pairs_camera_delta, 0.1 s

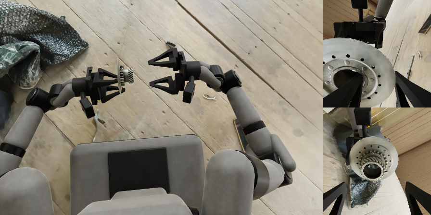R -25 -98 643, -99 8 -7, 0 -65 -76, 78. L -124 -69 671, 99 -7 11, -3 68 74, 40. Camera 971, 6 -19 -98

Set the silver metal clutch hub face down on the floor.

R: position x=-1 y=+1 z=+1 rotation rx=-0.2 ry=-0.3 rz=+0.3 grip=+1 | L: position x=+2 y=-2 z=-7 rotation rx=+0.6 ry=+1.2 rz=-0.1 grip=-40
